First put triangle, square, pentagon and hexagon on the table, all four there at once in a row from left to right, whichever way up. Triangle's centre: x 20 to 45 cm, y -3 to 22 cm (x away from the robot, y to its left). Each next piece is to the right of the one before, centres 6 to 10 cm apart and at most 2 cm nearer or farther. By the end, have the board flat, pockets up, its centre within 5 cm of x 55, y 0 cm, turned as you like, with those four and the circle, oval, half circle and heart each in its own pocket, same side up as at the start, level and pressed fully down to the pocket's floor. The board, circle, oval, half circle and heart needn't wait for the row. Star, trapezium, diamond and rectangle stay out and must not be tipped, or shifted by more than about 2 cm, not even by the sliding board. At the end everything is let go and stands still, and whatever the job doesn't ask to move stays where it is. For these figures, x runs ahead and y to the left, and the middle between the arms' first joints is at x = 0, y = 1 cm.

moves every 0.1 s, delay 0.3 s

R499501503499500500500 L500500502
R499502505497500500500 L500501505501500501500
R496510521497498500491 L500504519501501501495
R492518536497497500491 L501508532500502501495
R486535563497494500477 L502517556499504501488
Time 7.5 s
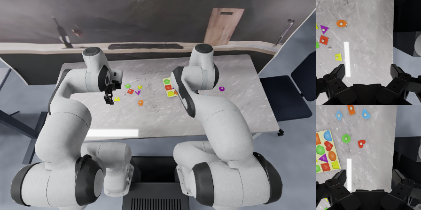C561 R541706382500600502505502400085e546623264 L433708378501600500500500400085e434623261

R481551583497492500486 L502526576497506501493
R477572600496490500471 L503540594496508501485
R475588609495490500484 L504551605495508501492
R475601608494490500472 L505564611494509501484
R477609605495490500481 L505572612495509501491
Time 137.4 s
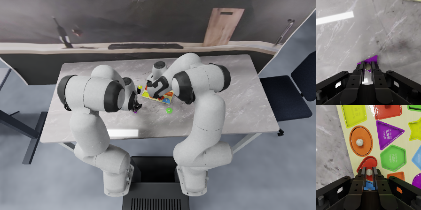C561 R498775422501600500549499587012e537633348 L451777395500600500598500481012e442623329

R498507500
R498507500
R498507500
R498506501
R498506500
R499506500
R499506500
R499506500
R499506500
R499506500
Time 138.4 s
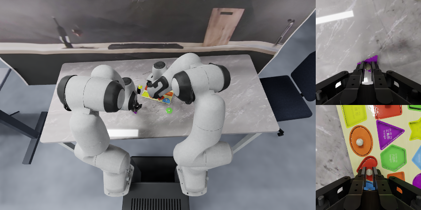C561 R498775422501600501549499587012e537633348 L451777395500600499598499481012e442623329

R498499500
R498492500
R498492500
R498492500
R498494500
R498496499
R498497499
R499497498
R499497498
R499497498
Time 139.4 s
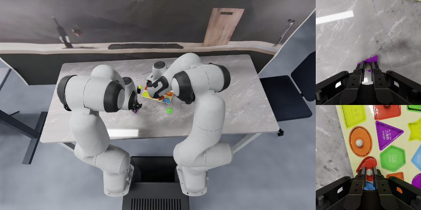C561 R498775423501600501549499587012e537633348 L451777395501600499598499481012e442623329

R499497498
R499497498
R499497498
R499497498
R500497499
R501497499
R501497500
R501497500
R501497499
R501498499
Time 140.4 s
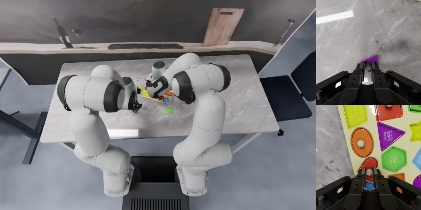C561 R497775423500600501549499587012e537633348 L451777395501600499598499481012e442623329

R501498499
R501498499
R501498499
R501498499
R501499499
R500500500
R500501500
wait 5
R500504500
R500507500
R500508500
R500508501
R500506502
R500505503
R500504503
R500504503
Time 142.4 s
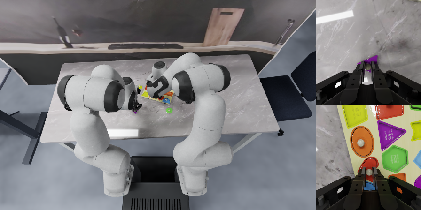C561 R498776422500600499549500587012e537633348 L451777395500600499598499481012e442623329

R500504503
R500504503
R500504503
R500504503
R500504503
R500504503
R500504502
R500503501
R500503500
R500503500
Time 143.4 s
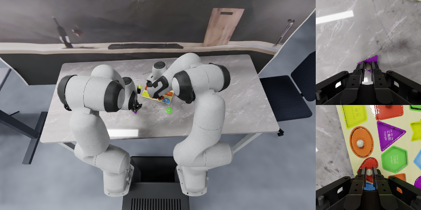C561 R498776423500600500549500587012e537633349 L451777395500600499598499481012e442623329

R500503500
R500503500
R500503500
R500503499
R500503499
R500503499
R500501499500499500522
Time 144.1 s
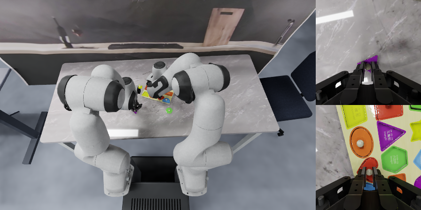C561 R497776423500600500549500587012e537634349 L451777395500600499598499481012e442623329

R500499499500499500522
R500498499499499500522
R500496499500499500513
R500500500
hold
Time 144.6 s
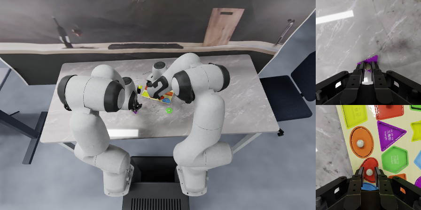C561 R497777422500600500549500587033e537634349 L451777395500600499598499481012e442623329

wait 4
R500492499500500500512
R500484499500500499512
R500469499500500499512 L500493500
R500455499 L500487500
R503448496499502499500 L500476500
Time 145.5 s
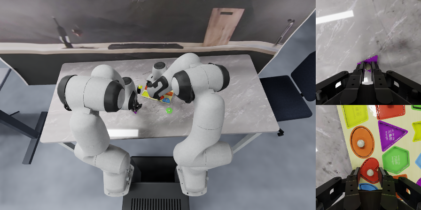C561 R497777423500600500549500587045e537634349 L451777395500600499598499481012e442623329

R506446492499504500500 L501466499
R518456483499513500500 L502464498
R529467474499521500500 L502465497500499500490
R543478460498535500500 L502473506500495501490
R552483449498546500500 L501482514500491501490
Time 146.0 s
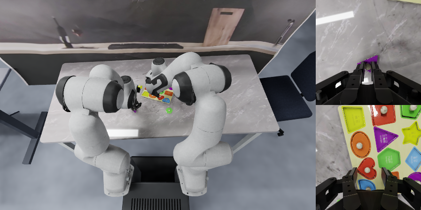C561 R497768425500600501551499586046e538630344 L450773397500600500598499480012e441622327

R552484442499555499500 L508489532499486501490
R549482439501560499500 L515493548498482501490
R536481439502561499500 L534498563498478501490
R526480441502560499500 L552504573497475501490
R515481448502552499500 L575510574497475501490
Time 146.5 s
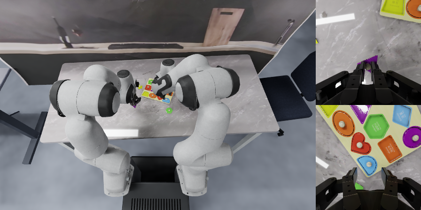C561 R513767413500600498587501549046e540625335 L451766405501600502599499490012e441622325

R508482456502544499500 L590514571497476501490
R503484468502530500500 L586516558497480500490
R501485477502520500500 L575516545497484500490
R500487484502512500500 L548515529497489500490
R500487488501509500500 L527512517498491500490
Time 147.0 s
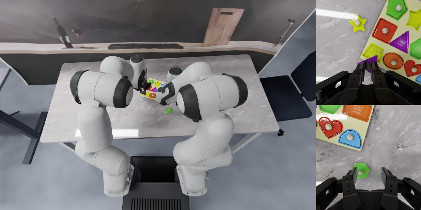C561 R519765399500600498600500491046e540620323 L473766430500600502599499517012e450630339

R500488489501506500500 L511508508498493500490
R500488489501505500500 L505504502498495500490
R500488489501505500500 L503501500498496500490
R500488489501505500500 L504500500499496499490
R500488489501505500500 L504499500499496499490
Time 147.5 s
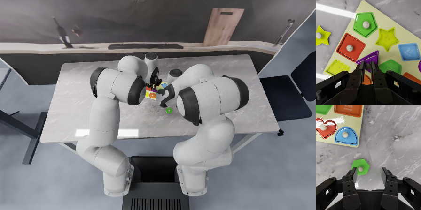C561 R519765397500600499599500484046e540619321 L485774438500600501597500523012e459639348

R500488489501505500500 L504499500499496499490
R500488489501505500500 L504498501499496499490
R500488491501503500500 L504497501499496499490
R500488493502503500500 L504496501500496499490
R500488494502503500500 L504496501500496499490
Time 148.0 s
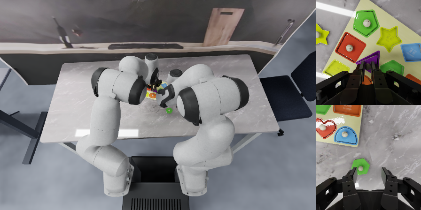C561 R519765396500600498598500482046e540619320 L485775438499600500597501524012e459640349

R499488494 L504496501500497499490
R499488494 L504496501500497499490
R499489494 L504496501500497499490
R499489494 L504496501500497499490
R499489494 L504496501500497499490
R499489495 L504496501500497499490
R499489495 L504497500
R500489495 L503497499
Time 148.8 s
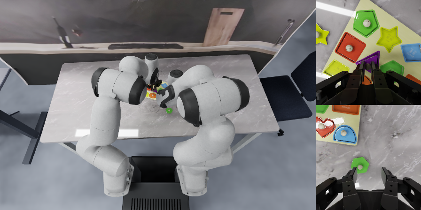C561 R520765396500600498598500482046e540618319 L485775438500600500597500525012e459640349

R500491496 L502498499
R500492497 L501499498
R500493497 L500499498
R500493497 L500499498
R500493497 L500499498
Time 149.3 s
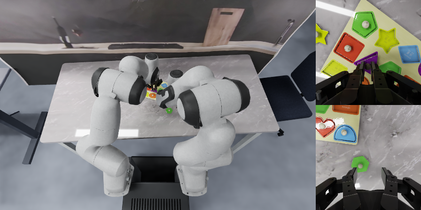C561 R520764395500600499598500481046e540618318 L486775439500600501596500526012e459640349

R500493497 L500499498
R500493497 L500499498
R500493497 L500499498
R500493498 L500499498
R500494498
R501496499
R501499499 L499499499
L499499499
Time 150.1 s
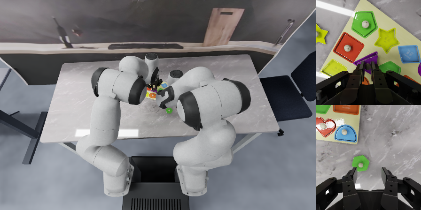C561 R519762395500600500598500480046e540618316 L486775439501600500596499527012e459640349

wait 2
L500499499
R499501500 L498499499499499501490
R498501500498500500500 L497500500
R493503500 L497500500
R488506501 L497500502
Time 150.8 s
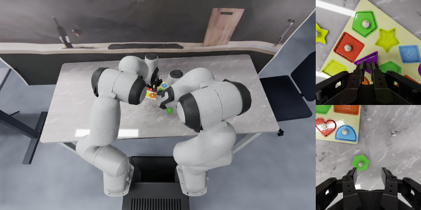C561 R519762395500600501598500480046e540617315 L486775438500600500596500527012e459640349

R484511502 L498500502
R482516503 L498500502
R485523504 L499500502
R489530505 L499500502
R493534507 L499500502
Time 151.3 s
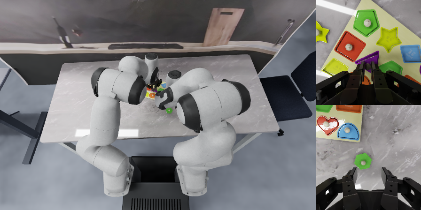C561 R516762393500600500598500479046e539618316 L485775438500600499596500528012e459640349

R496537508 L499500502
R498536509
R499534510
R500528511
R500524511
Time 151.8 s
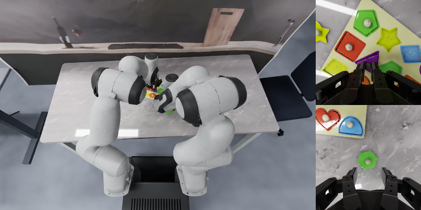C561 R514769392500600500598500478046e539619322 L485775438500600499596500528012e459640349

R499519510
R499515510
R499513509
R499511509
R499511509
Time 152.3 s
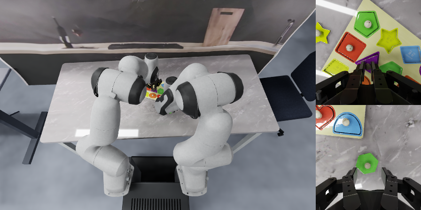C561 R514774392499600499598500478046e539622328 L485775438500600499596500528012e459640349

R499511509
R500511509
R500511509
R500511509
R500511509
R500511509
R500511508
R499510505
R499507503
R499503501
